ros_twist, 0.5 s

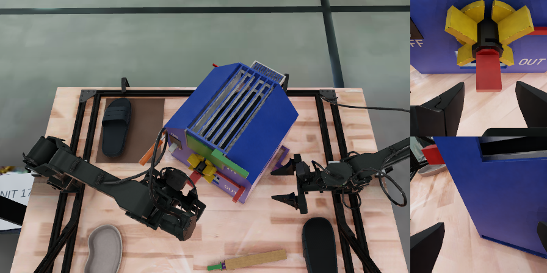R -33 -205 117, 1 93 -36, 96 -11 -27, 80. L -53 59 187, 58 -40 -71, -58 -82 -1, 44. Camera -299 -2 1020, 43 1 -90, 1 -100 -1

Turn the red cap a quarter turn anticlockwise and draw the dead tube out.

right_twist: {linear: {x: -0.109, y: 0.042, z: 0.003}, angular: {x: -0.29, y: -0.11, z: 0.24}}
right_gripper: {position: 0.080}
left_twist: {linear: {x: 0.000, y: 0.000, z: 0.000}, angular: {x: 0.00, y: 0.00, z: 0.00}}
left_gripper: {position: 0.045}
